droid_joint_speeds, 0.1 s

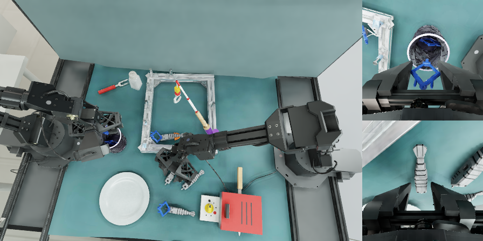R joints 4 30 6 25 43 108, -98 19 18, -31 19 -93, -53 -85 0, 36. L joints 4 -24 44 2 68 74, 16 247 146, 1 -2 -100, -32 95 -2, 45. Camera -175 -21 802, 36 2 -93, 7 -100 1

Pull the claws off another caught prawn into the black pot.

[0.00, -0.01, 0.00, 0.00, 0.01, 0.01, 0.49, 0.03, 0.05, 0.07, -0.01, -0.10, 0.01, 0.52]
